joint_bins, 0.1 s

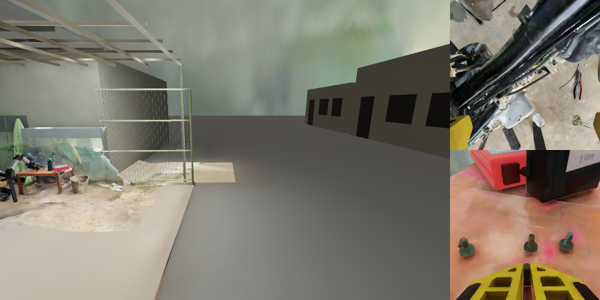R joints -50 145 97 -33 71 75, 179 -770 16, -69 -65 -31, -70 71 7, 5. L joints 14 78 97 -84 6 10, 273 359 305, 43 0 -90, 3 -100 1, 94. Camera -4521 732 1173, 48 -85 -22, -87 -49 0

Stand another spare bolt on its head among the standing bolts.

128 127 127 132 130 126 58 128 128 128 128 128 128 255
